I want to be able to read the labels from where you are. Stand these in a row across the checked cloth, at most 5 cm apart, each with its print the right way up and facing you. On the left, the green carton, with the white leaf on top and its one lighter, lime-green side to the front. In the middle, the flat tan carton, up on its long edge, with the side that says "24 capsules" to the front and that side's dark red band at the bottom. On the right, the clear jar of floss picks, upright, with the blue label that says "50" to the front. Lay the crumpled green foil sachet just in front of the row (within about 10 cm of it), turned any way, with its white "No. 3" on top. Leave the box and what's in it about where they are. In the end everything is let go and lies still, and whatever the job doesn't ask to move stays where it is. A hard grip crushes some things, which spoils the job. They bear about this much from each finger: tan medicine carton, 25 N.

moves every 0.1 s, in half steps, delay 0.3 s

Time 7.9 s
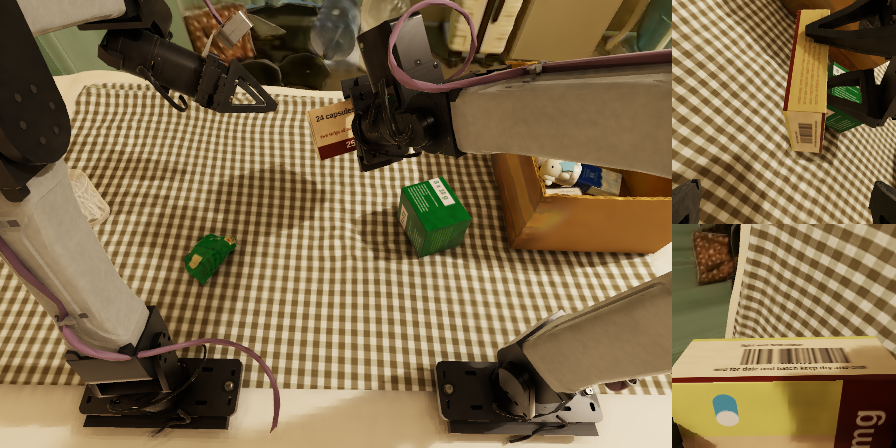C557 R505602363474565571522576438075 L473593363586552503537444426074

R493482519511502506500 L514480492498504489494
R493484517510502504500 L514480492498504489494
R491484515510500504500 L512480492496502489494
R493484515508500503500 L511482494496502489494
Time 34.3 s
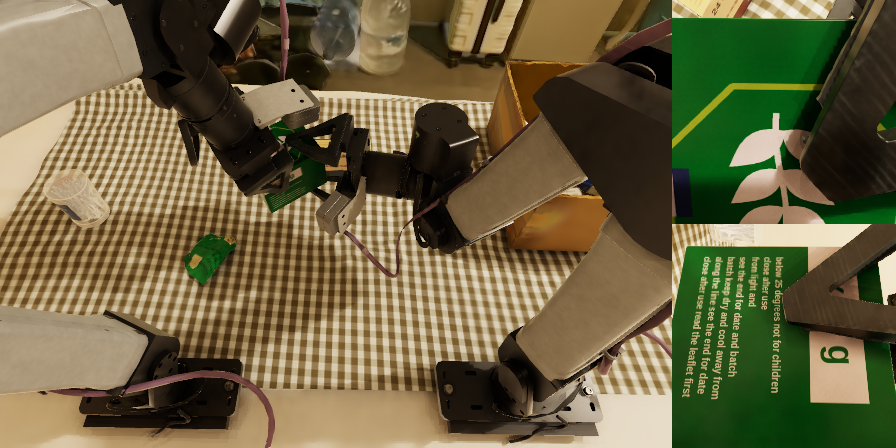C557 R484596338403506522492401491089 L474597336524595522554506416075

R517502487498496500500 L501502506
R533502475498494500500 L499502506
R558506467494492499500 L501502506
R573512466490492498500 L501502506
R589516491472506499500 L494500509502484500500
R600518511453518502500 L490498510502468498500
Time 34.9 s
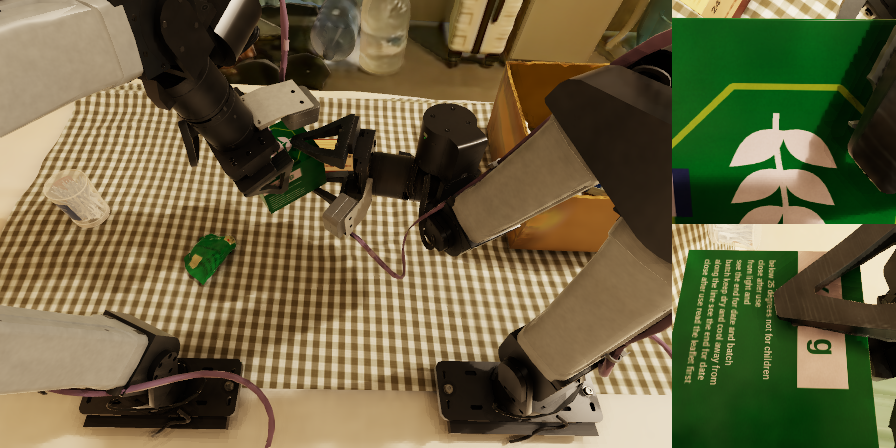C557 R487596337402505521493401490089 L474597336523595522554506416075

R582514553437532503500 L486502512503448496500
R559516583424542505500 L484504511505432495500
R532518597420542506500 L482504513505420493500
R523520601420546506500 L479506517505414493500
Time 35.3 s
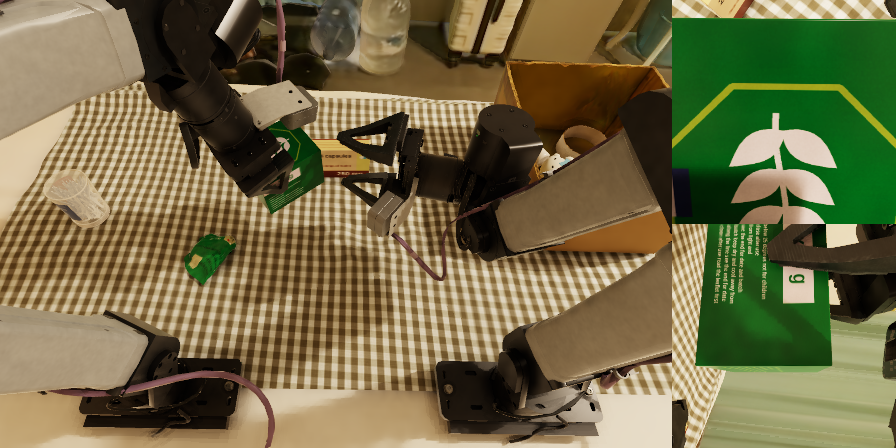C557 R502594338404506528493400498089 L473598336521595523561506421075

R523522589426542506500 L480508523505410493500
R523522579432538505500 L481514525503408494500
R518514562451528504500 L483508528503408494500
R516508549465520504500 L484506532503408494500
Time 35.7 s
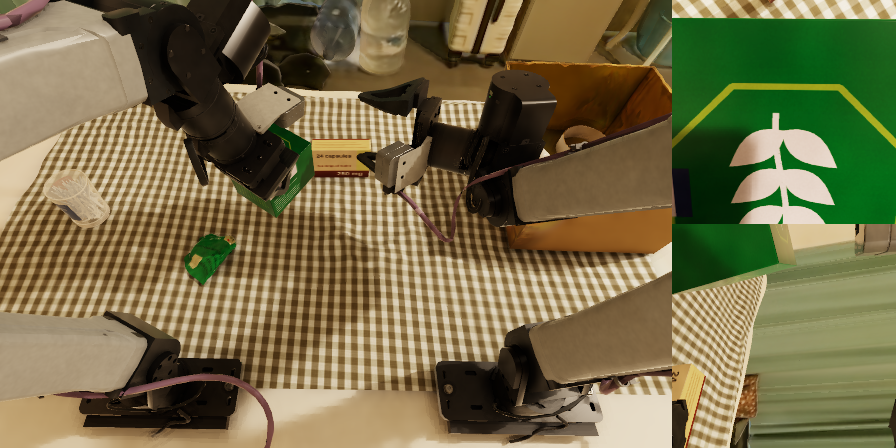C557 R507592351410512542499403526089 L471600335513595528584504446075

R513518529473514502500 L484506534503408496500
R511524518478510500500 L486502536505408497500
R510528512482508501500 L486500536504408499500
R508524512484508499500 L484504532504408499500
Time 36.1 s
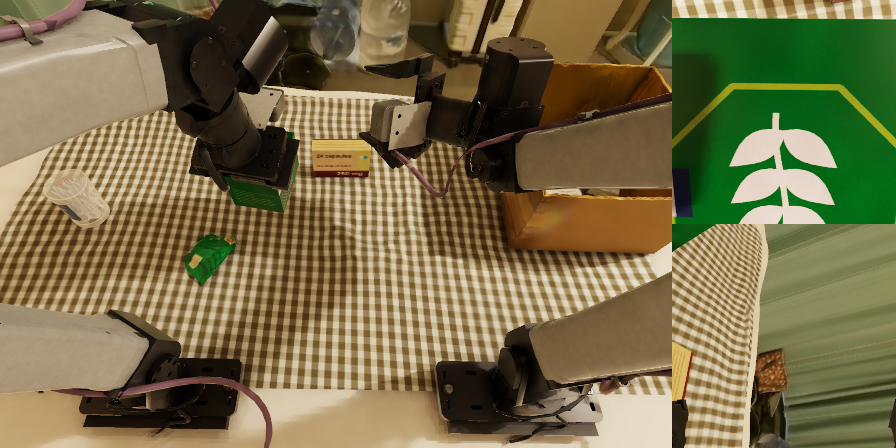C557 R509589360415518549505409541089 L469603337502595530599502486075

R508520512486506500500 L482506531502408500500
R506520511488506500500 L481508529500408500500
R506518511488506500500 L480508531500410502500
R506516511490506500500 L480510531500410502500
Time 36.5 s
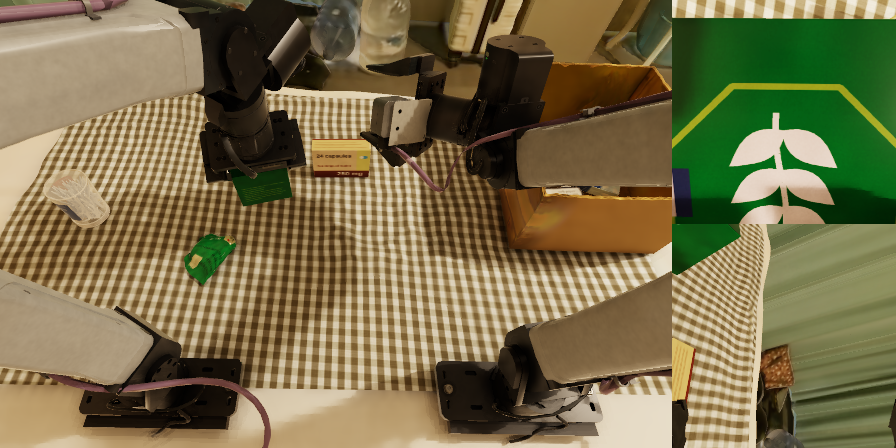C557 R509590360416519550505410544089 L468605341491596528596500528075

R506516511490506500500 L480512531498410502500
R506516511490506500500 L482514531495410503500
R506516511490504500500 L480516533493410503500
R506516511490504500500 L482520533493410505500
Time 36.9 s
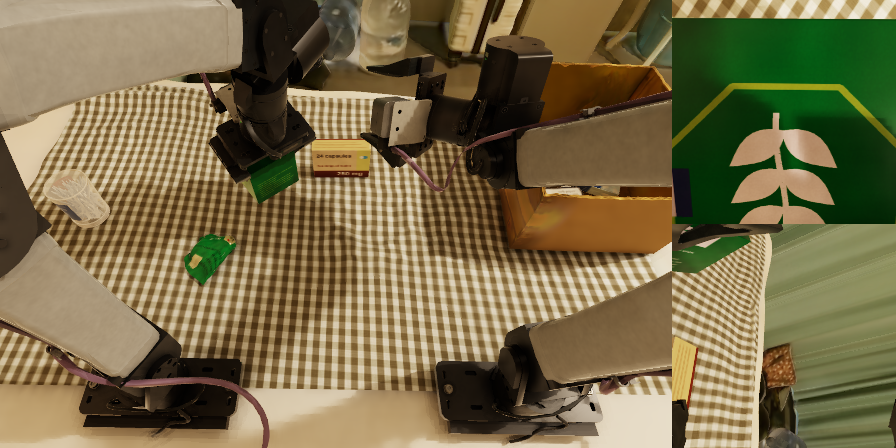C557 R509590360416520550505411545089 L470608346484596522576498564075

R504514511490504500500 L483526538491412505500
R505512509492504501500 L489532541489414504500
R503512507492504501500 L496544556489424502500
R503512507492504501500 L501556567489434502500
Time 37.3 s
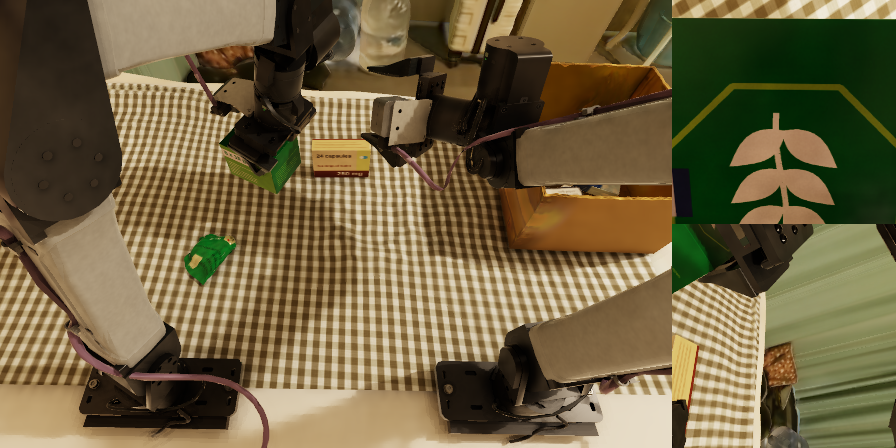C557 R509591361416520550506411545089 L471611353478597513543497590075

R503512507492504501500 L497558550489456504500
R503512507492504501500 L493556527489476506500
R503512507492502499500 L486534498489490506500
R503512507494502499500 L485514493491494507500
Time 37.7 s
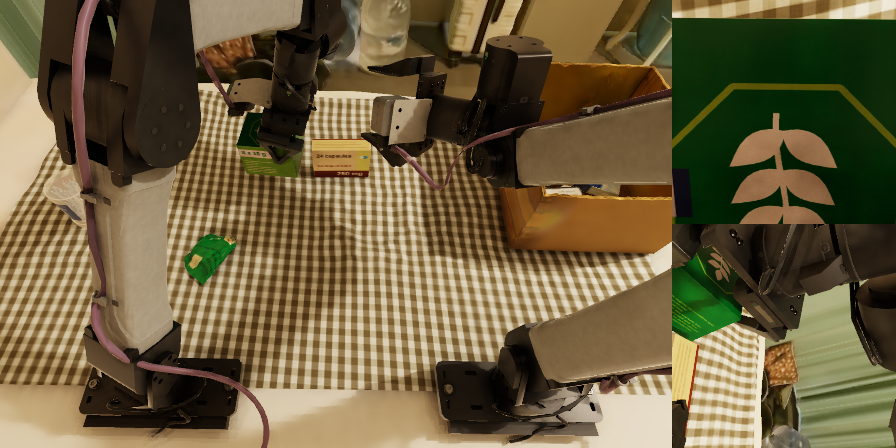C557 R509591361416520551506411546089 L474618366478597505509497600075

R503512507494502499500 L485504495493496505500
R503512507494502499500 L485504495493496505500
R503512507494502499500 L485504493493498505500
R503512507494502499500 L485504493493498505500
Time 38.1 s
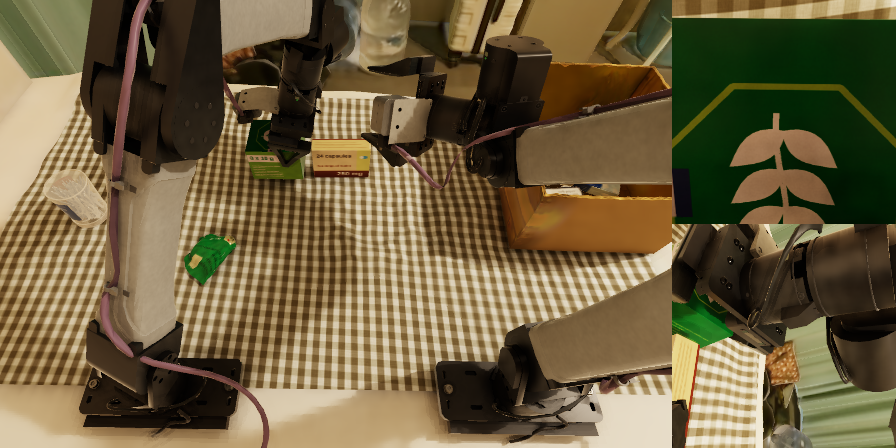C557 R510591361416521551506412546089 L475623369477597502503498600075

R503512507494502499500 L485504493493498505500
R503512507494502499500 L483504493493498505500
R503510505 L483504493493498505500
R502506502 L485504493493498505500
L485504493493498505500
L485504493493498505500
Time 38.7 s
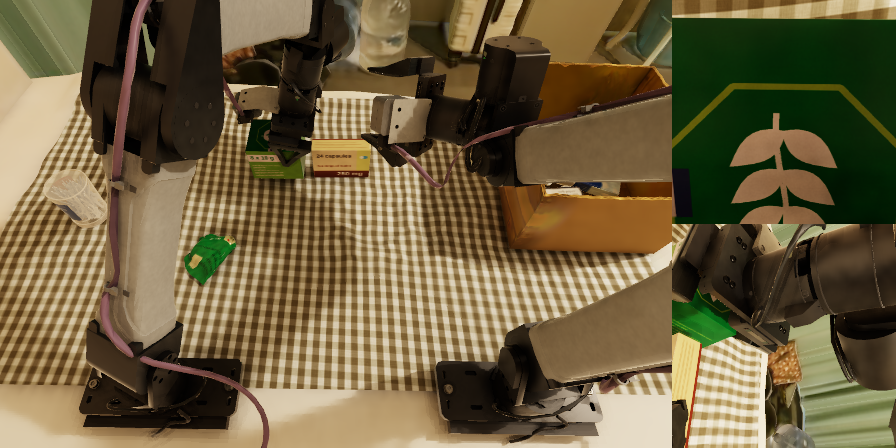C557 R510592361416522551506412548089 L475623369477597502503498600075

L485504493493498505500
L485504493493498505500
L487504492493498505500
L489504492493500505500
L493502493495500503500
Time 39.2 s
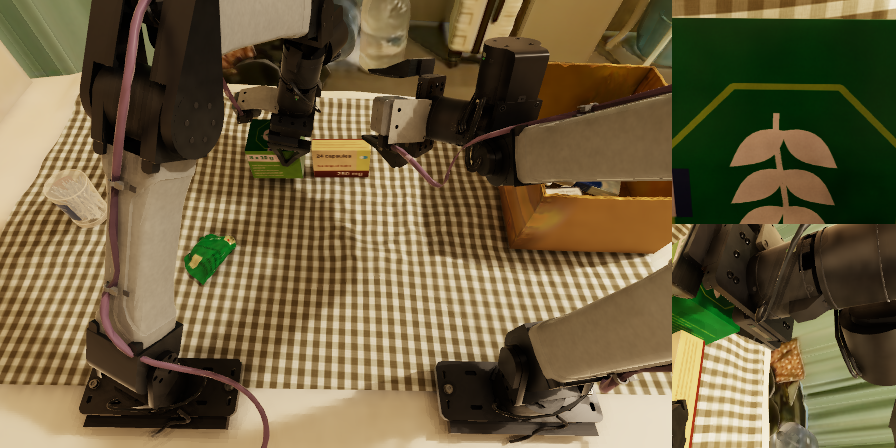C557 R510592361417522551506413548089 L475623369477597502502498600075

L497500495
L496500497
L496500497
L496500497
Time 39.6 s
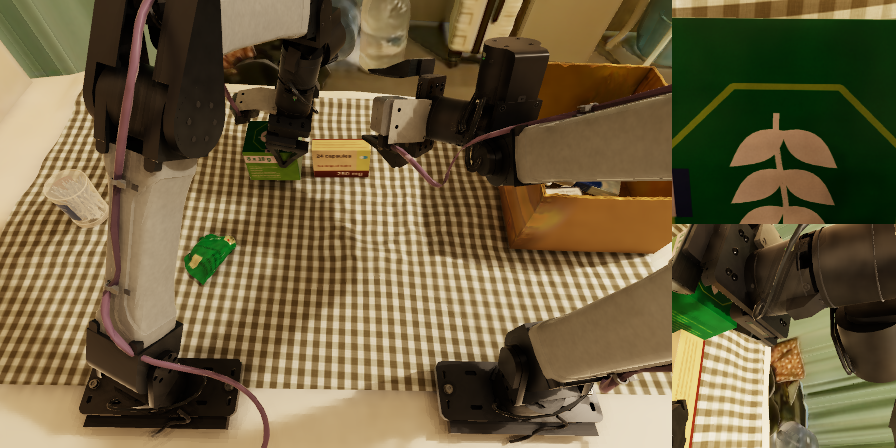C557 R510592361417522551506413549089 L474624368476597500502501600075

L496500497
L496500497
L496500497
hold
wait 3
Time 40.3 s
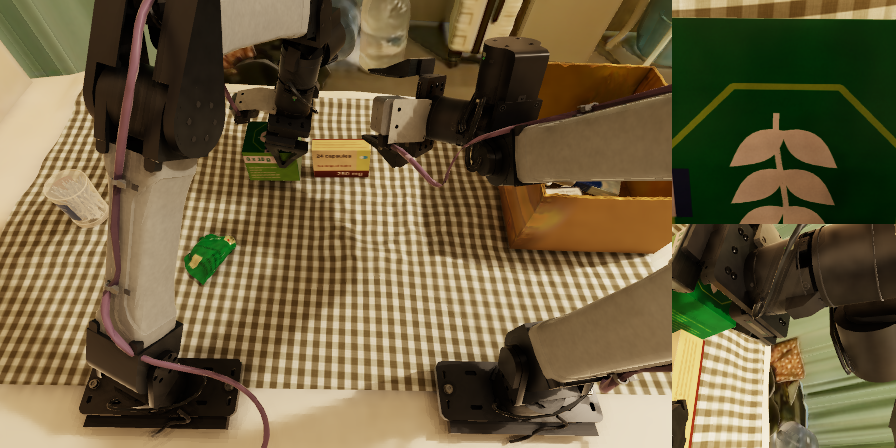C557 R510592362417522551506413549089 L473624368476597499502501600075

L498518502501502504500
L498536502
L498544500
L501546496
L504534499502502502500
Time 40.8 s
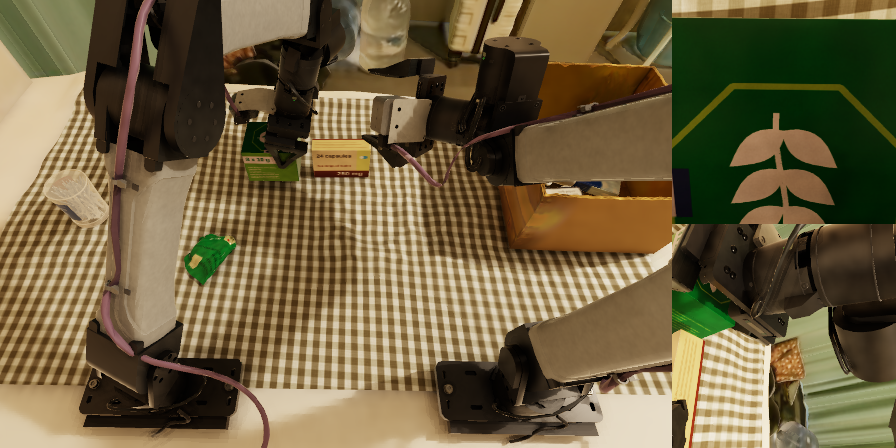C557 R510592362417522551506413549089 L473624368475597499502502600075

L506526503
L504524503502502500500
L502526500
L504526501
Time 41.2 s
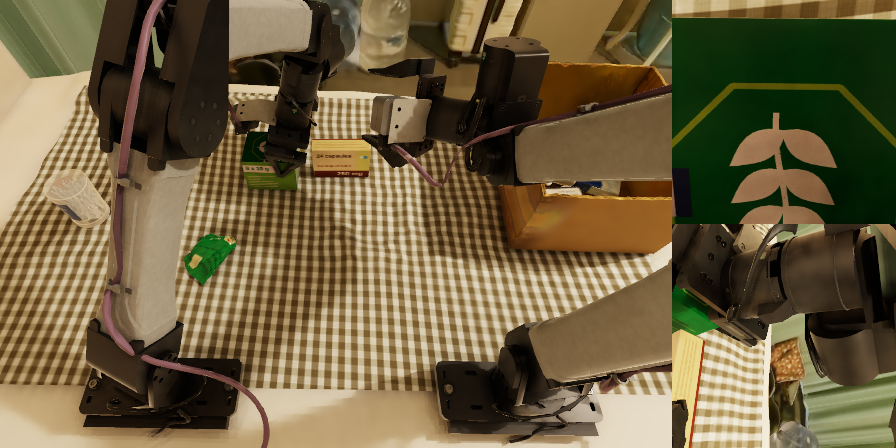C557 R510592362417522551506413549089 L472629367473596497502503600075

L504526501
L504526501500502500515
L504526501502502500515
L506524501500502500511
L506516499
L506512501
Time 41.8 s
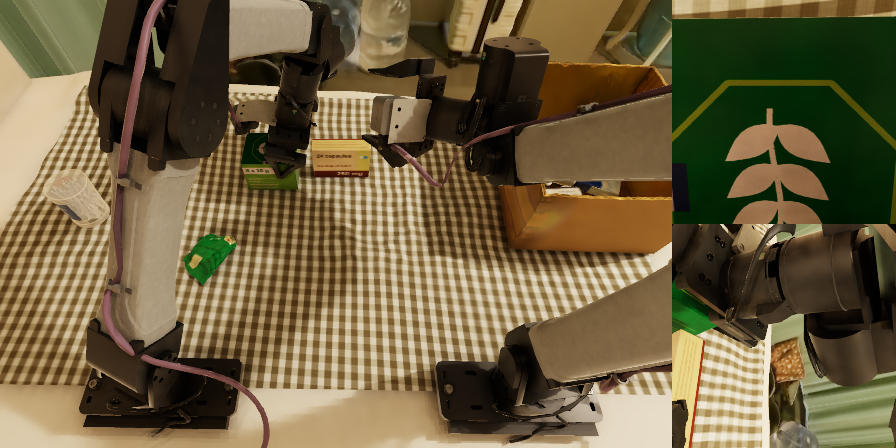C557 R510592362417522551506413549089 L472630367473596497502503600084

L506510501
L507482495500500500500
L506454487498500502500
L509416485
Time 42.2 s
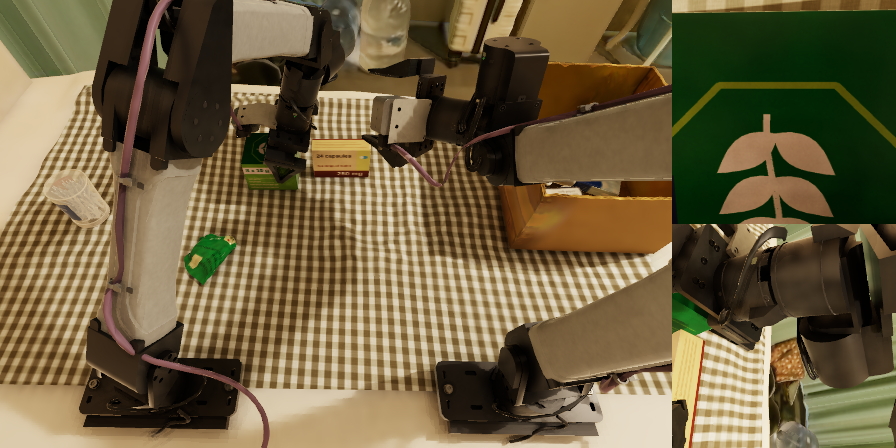C557 R510592362417522551506413549089 L472631367472596497502504600089

L509390483
L490372498506508499500
L470362507514514498500
L426388504524524502500
L390414503533532508500
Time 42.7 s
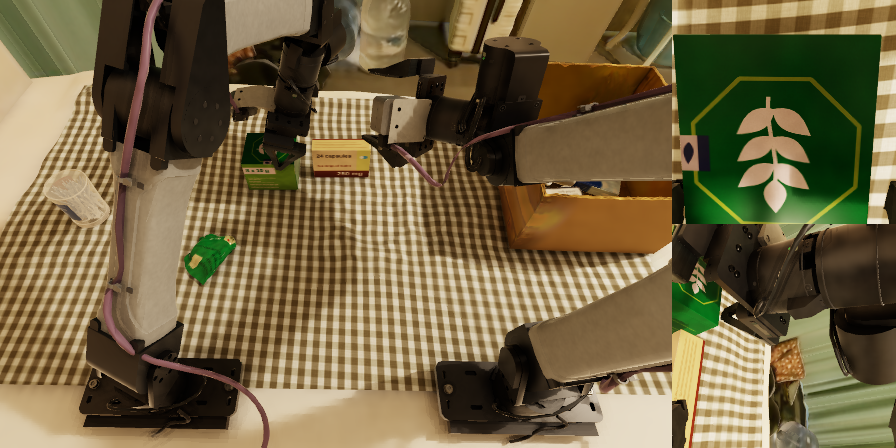C557 R510592362417522551506413549089 L472621368472596497501503600089

L360444488538536517500
L359464492543540524500
L365476493543544532500
L367480495544546538500
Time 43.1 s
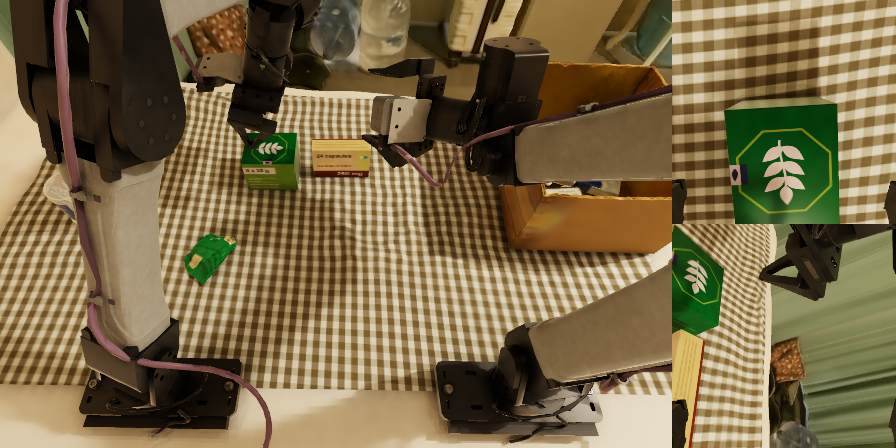C557 R510592362417522551506413549089 L460607365470595506509496600089

L361480492542542550500
L358478488543538558500
L360478478535530567500
L359476470532522574500
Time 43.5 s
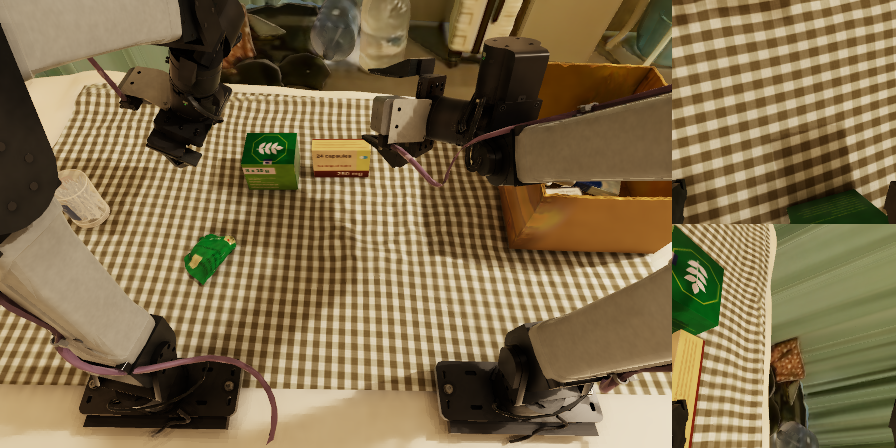C557 R510592362417522551506413549089 L435608356459589522526488596089

L378478465522512575500
L395480460514504571500
L432482472509502552500
L457486476508500538500
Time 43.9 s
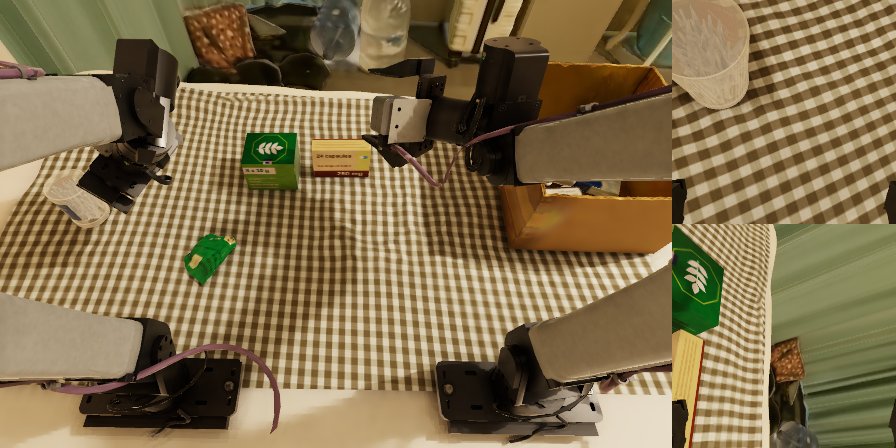C557 R510592362417522551506413549089 L412612343439572534540491591089

L478478496512502522500
L488474508514502515500
L493472515517502509500
L495474515515502507500
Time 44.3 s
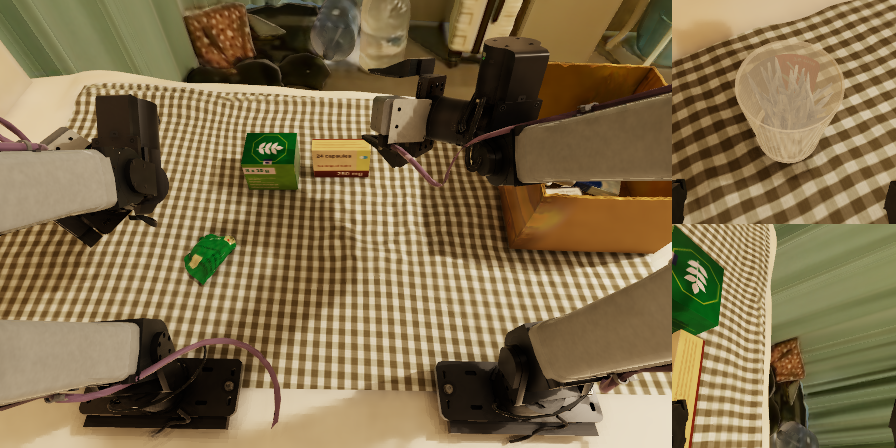C557 R510592362417522551506413549089 L402615334425558532542505591089

L498478514515502505500
L498478512515502505500
L498478512515502505500
L498480512515502505500
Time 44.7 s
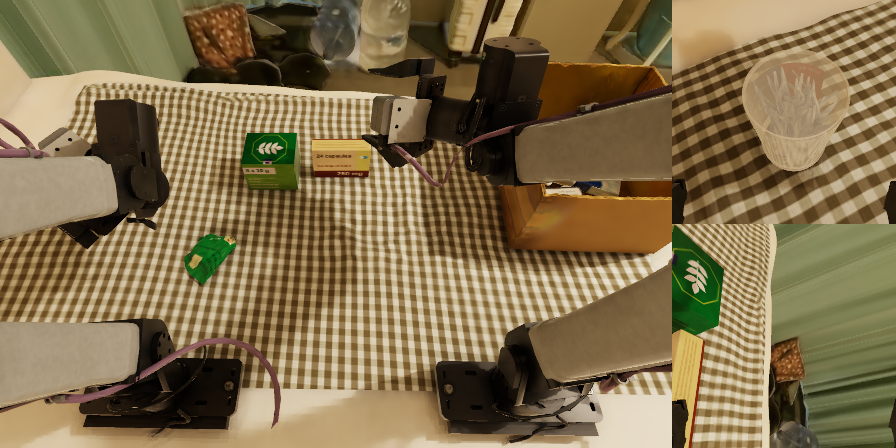C557 R510592362417522551506413549089 L401615334423555532542506590089

L498480512513500504500
L498482510513500504500
L498482510513500504500
L498482510513502504500
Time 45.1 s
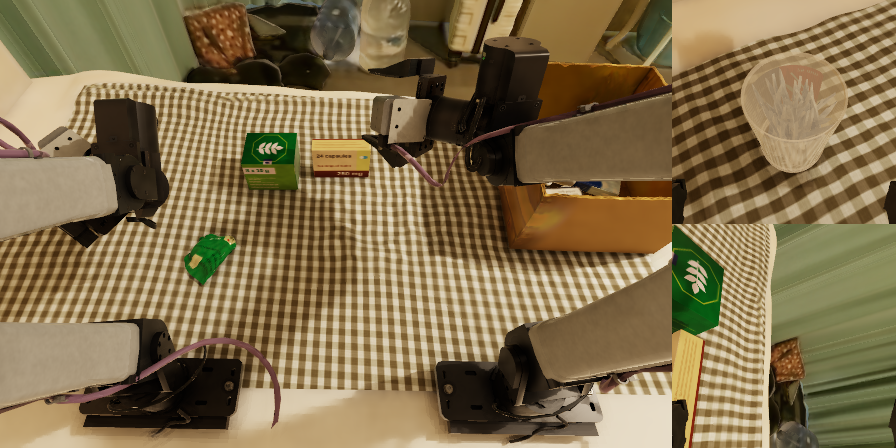C557 R510592362417522551506413549089 L401614335423555532542506590089

L498482510514502502500
L498484510514502502500
L500484510514502502500
L500484512514502502500
L500484512514502502500
L500482512514502502500
L500484512514502502500
L500484512514502502500
L500484512514502502500
L500482512514502502500
L500484512514502502500
L500484510512502502500
L501486508512502502500
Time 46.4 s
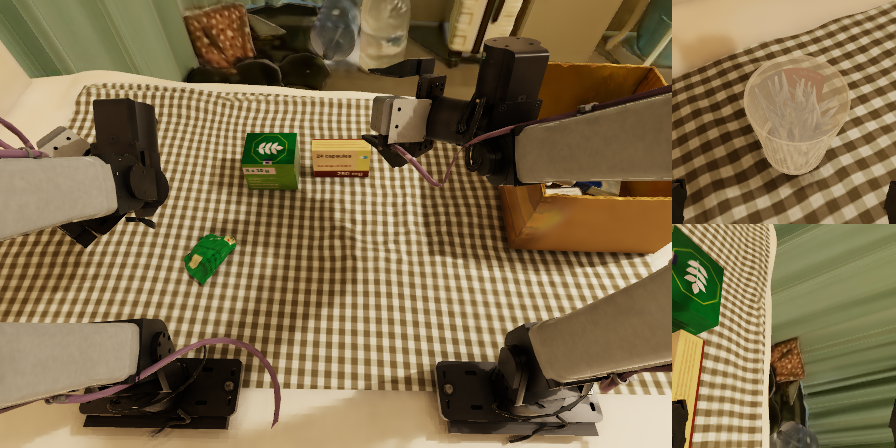C557 R510592362417522551506413549089 L401614335423554532542506591089

L501488508510502502500
L501488508510502502500
L501490508510502502500
L501490508510502502500
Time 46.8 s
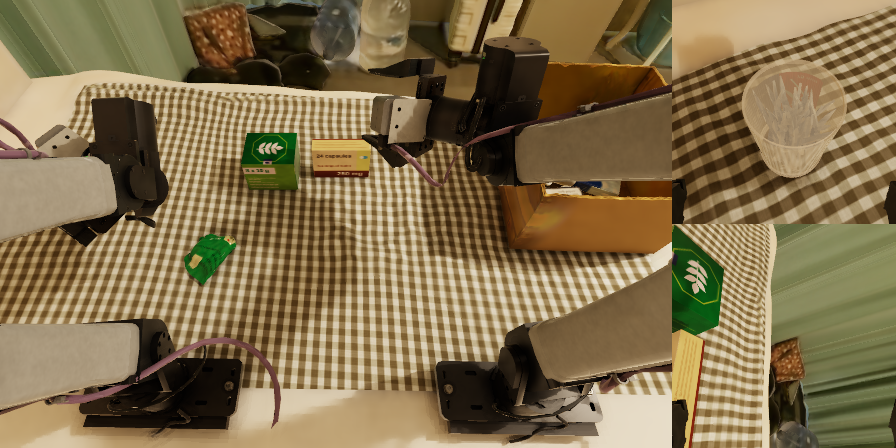C557 R510592362417522551506413549089 L401613335422554533542505591089

L492482523516504513500
L484476536522506524500
L472490544522508524500
L464502546519508520500
L454506545516508511500
L451508546515508507500
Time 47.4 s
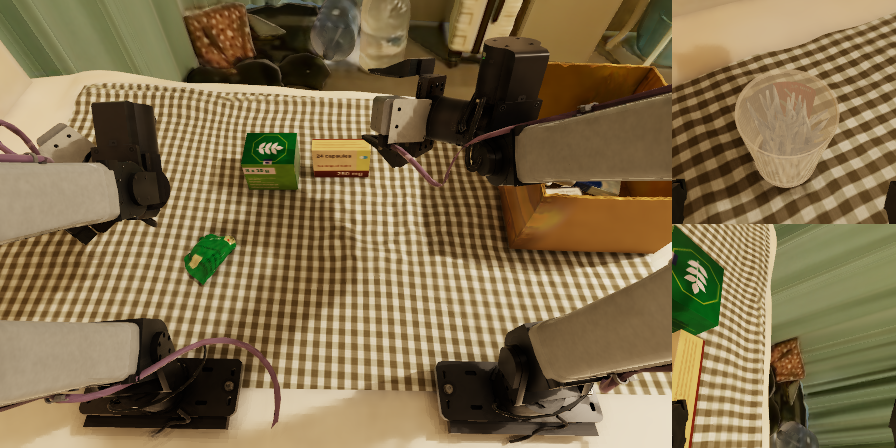C557 R510592362417522551506413549089 L399614337421549535543505590089

L458502545515508505500
L466500545516508503500
L476492543516508503500
L479488539516508503500
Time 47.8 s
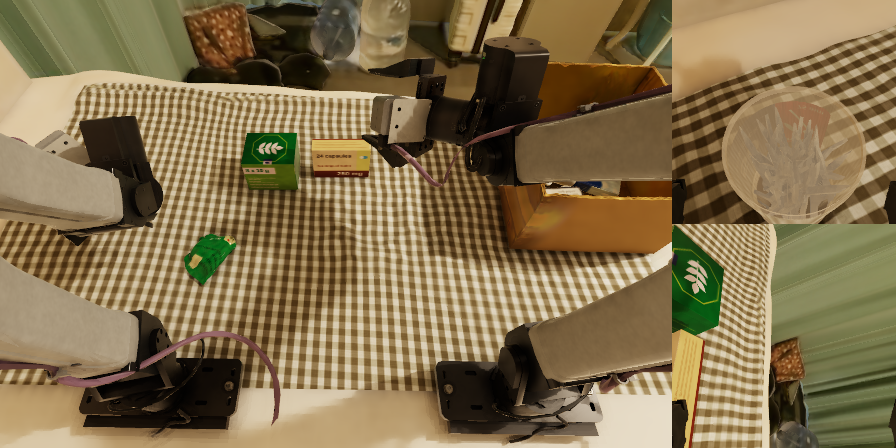C557 R510592362417522551506413549089 L391619339418546534541508591089

L486486534514508502495
L489490529512506502495
L493486527512506502490
L496484526514506502490
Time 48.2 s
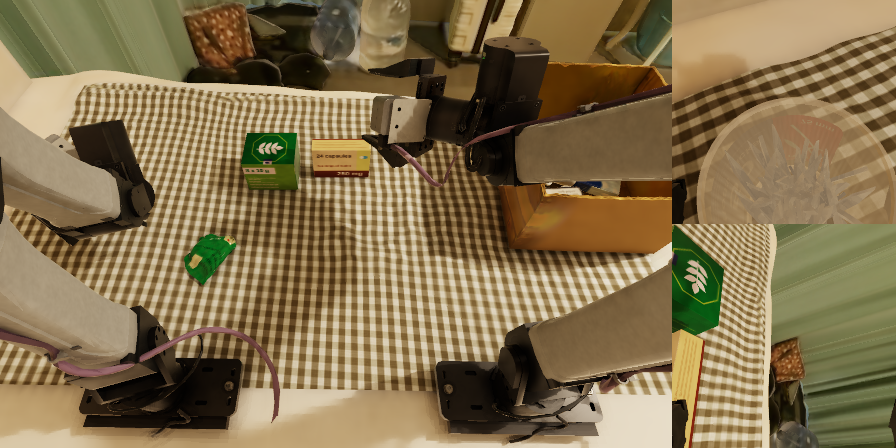C557 R510592362417522551506413549089 L387622341418546533541508591089

L498482524514506502490
L500482522514506502490
L500484522512506502490
L501484520512506502490
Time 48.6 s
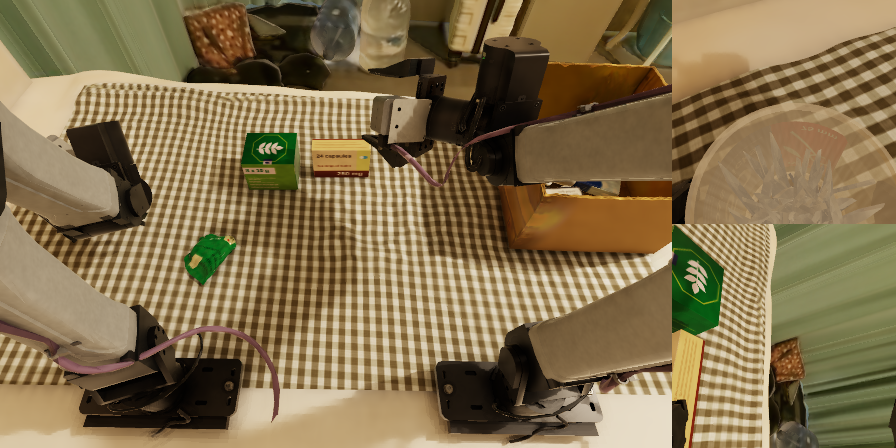C557 R510592362417522551506413549089 L386623342418546533541508591076

L501484520512506502490
L501484520512506502490
L501484520512506502495
L501484520512506502495
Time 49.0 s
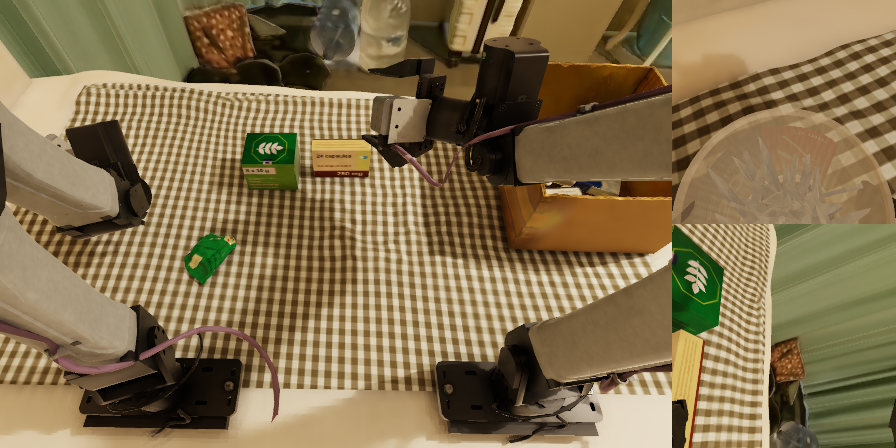C557 R510592362417522551506413549089 L386623342418546534541507591063

L504478513504506499495
L507470505499506496505
L524456504498510487500
L538444503501514480500
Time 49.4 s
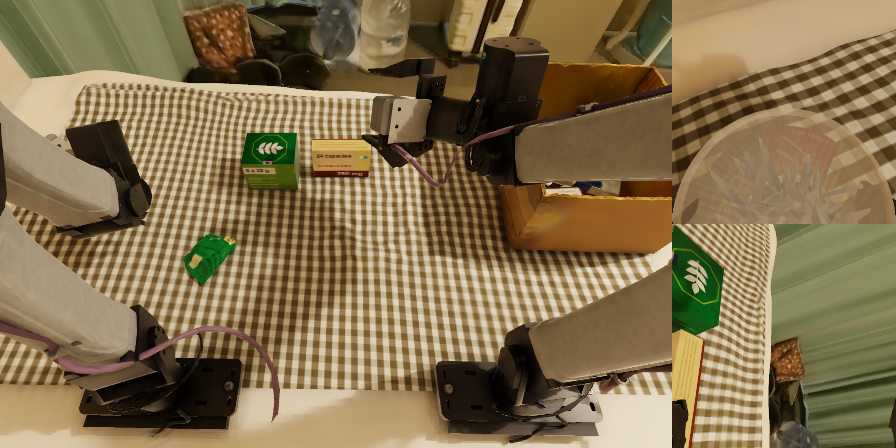C557 R510592362417522551506413549089 L386623342418546534542507591062

L576444505506524463500
L607456502509530447500
L641466504510538431500
L656474501509538422500
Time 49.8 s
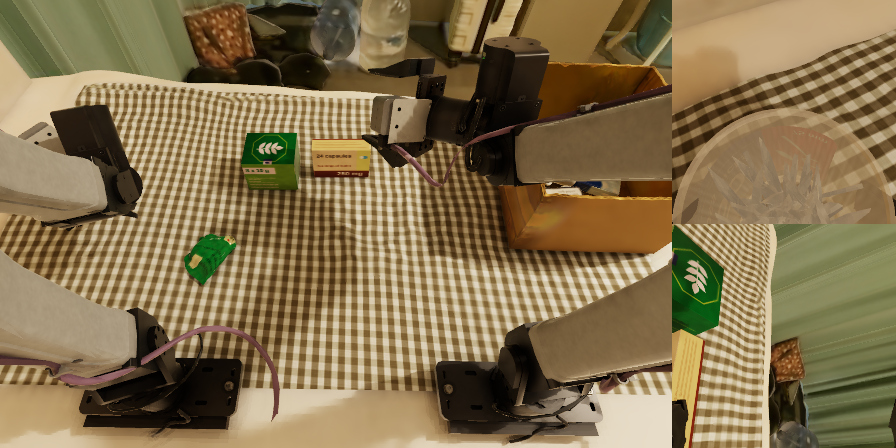C557 R510592362417522551506413549089 L388616342422550536545506589062

L662478500504536416500
L664480500503534413500
L662482500495528412500
L663484498491526411500
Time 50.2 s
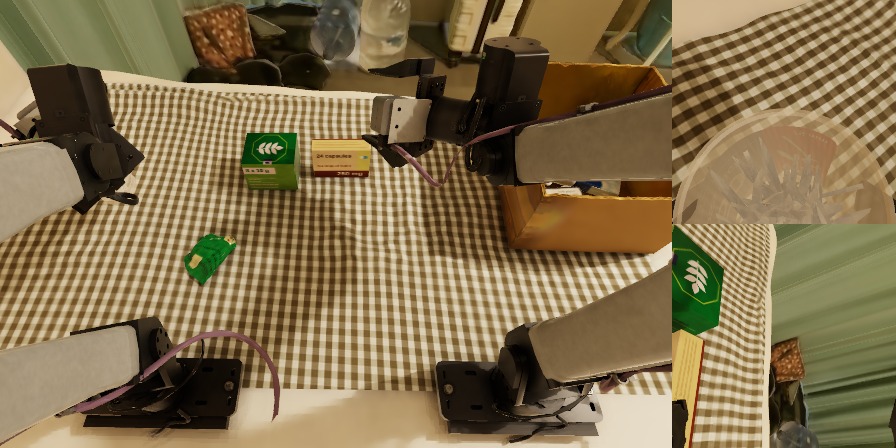C557 R510592362417522551506413549089 L406607344446566553559485579062

L661478497485522410500
L659478497481520411500
L659476497474516412500
L657474495470514414500
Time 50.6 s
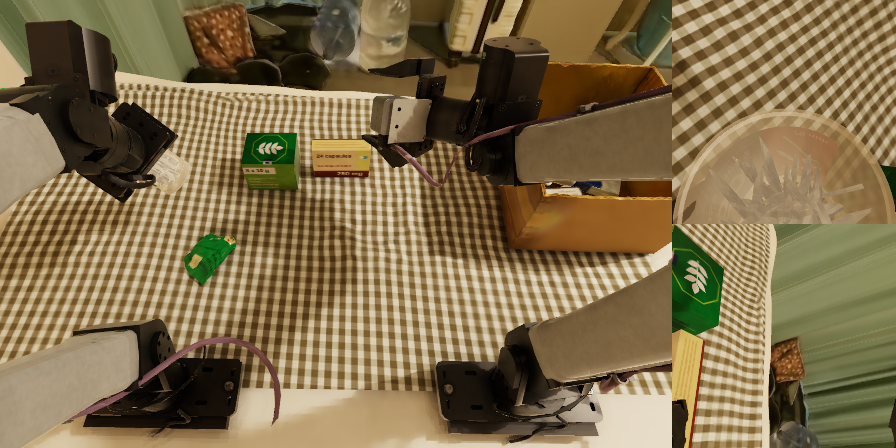C557 R510592362417522551506413549089 L428603345484581557559462571062

R498498473509488497500 L655470494464512417500
R495494446517476495500 L652466492459510418500
R497490410526466492500 L650462491455508421500
R501484387534458490500 L648460491452506425500
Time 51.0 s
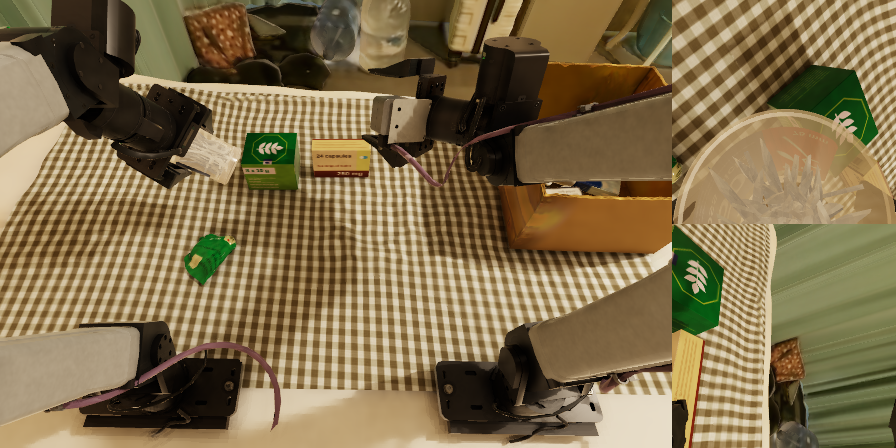C557 R510592361417522551506413548089 L449601346520587545547451573062

R508476384536458490500 L637460493451506433500
R508478392536460490500 L627460493452506439500
R508484416528470493500 L598466497463504453500
R507490438519480493500 L576472497473504467500
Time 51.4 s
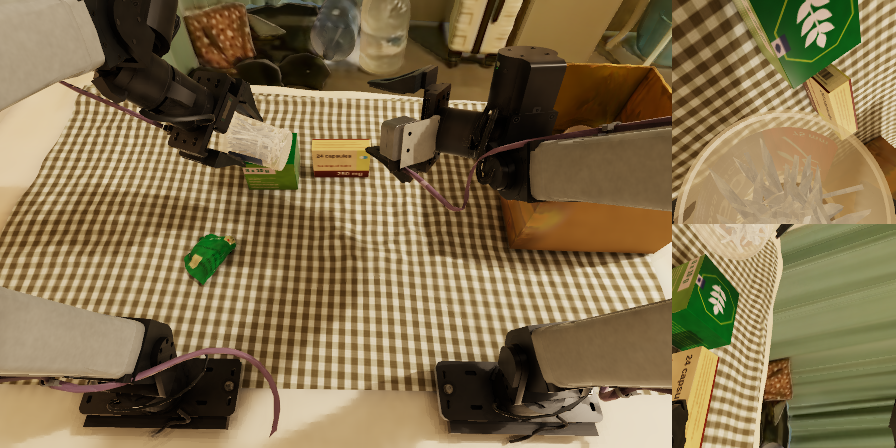C557 R510590351412520542497407537089 L469598347550583525534454582062

R505500460509488495500 L548476492484504477500
R503508472502492498500 L534478492491502482500
R501512480 L524482490494502487500
R501512484 L520484491496502489500
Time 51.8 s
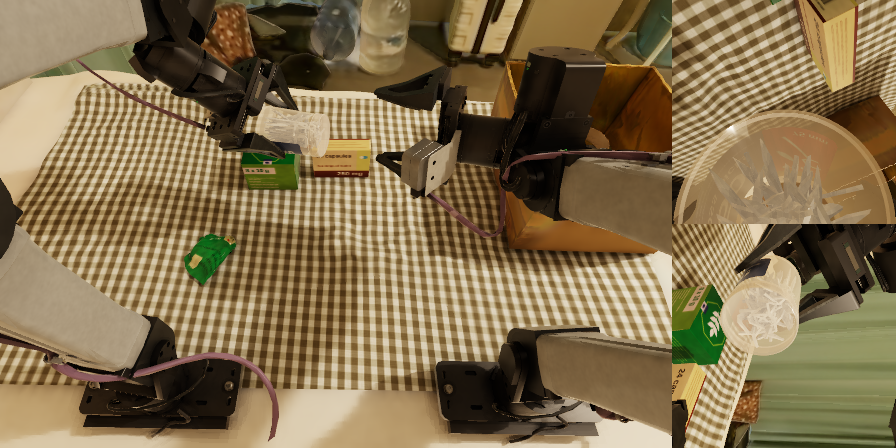C557 R512584341408517534490403520089 L481596348565575511528463589062

R500510486 L520484491496504489500
R502510486 L520484491498504489500
R502510486 L520484491498504489500
R502510486 L520484491498504489500
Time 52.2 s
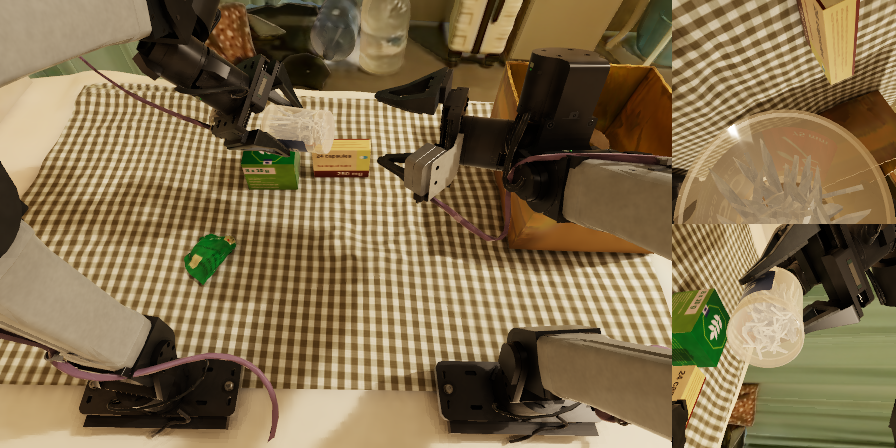C557 R512584340407517533489402519089 L483595348566574510527464589062

R500510486 L520484491498504489500
R500510486 L519484493498504489500
R500506488 L519484493498504489500
R500504490 L520484491498504489500
R500504490 L519484493498504489500
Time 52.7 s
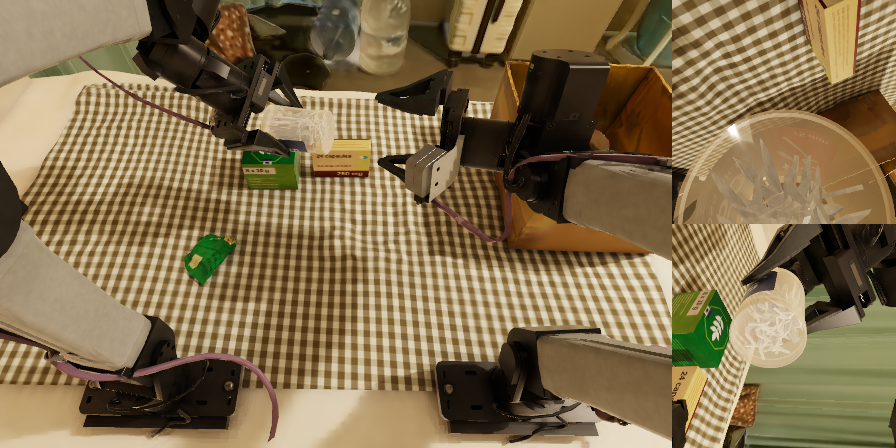C557 R512585340407517533489403519089 L483595348566574510527464590062

R499504492 L519484493498504489500
R499504492 L519484493498504489500
R501504492 L519484493498504489500
R501504492 L519484493498504489500
R499504492 L515488493497502491500
R499502492 L511492494499502494500
R499504492 L505496497
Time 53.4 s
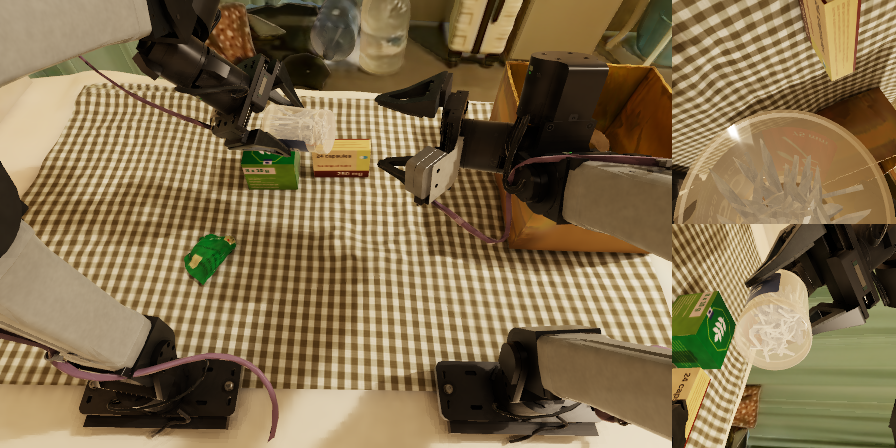C557 R512585340407517532489403520089 L483594348567573509527464589062

R499504492 L502498498
R499504492
R499504492
R499504492
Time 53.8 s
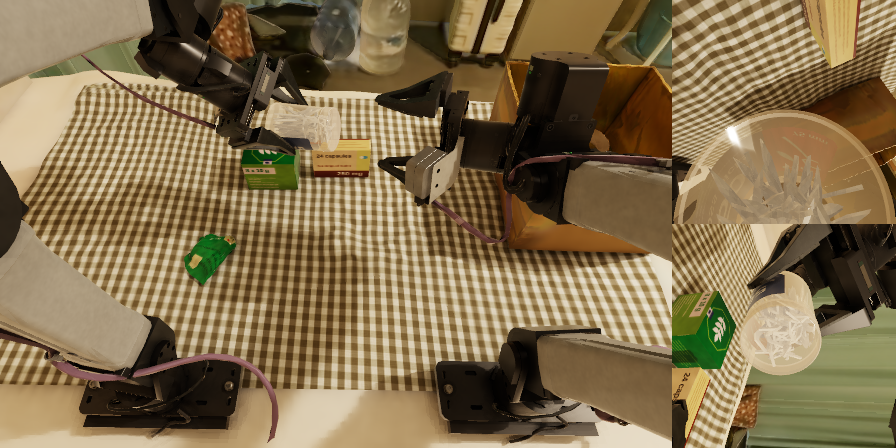C557 R512585340407517532489403520089 L485593348569571508527464589062

R499504492
R499502492
R501500494
hold
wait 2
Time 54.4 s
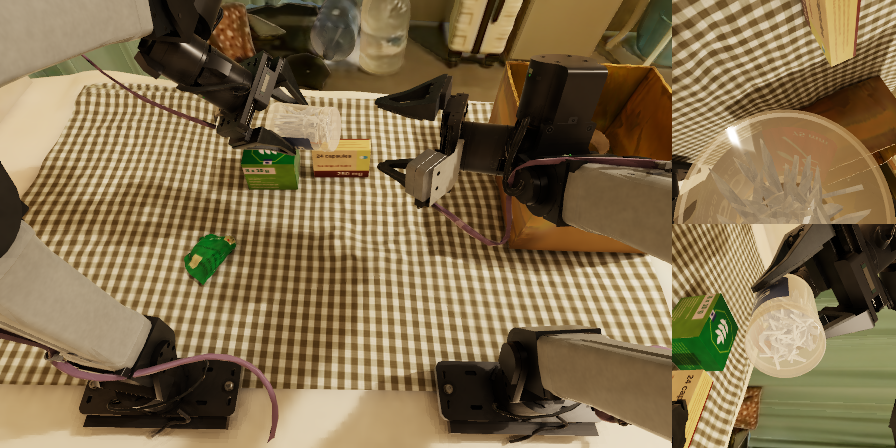C557 R512585339407517532489403520089 L485593347570571508527464589062

hold
R487504516502508498500
R474506534505514497500
R445504549506514499500
R424500562506514501500
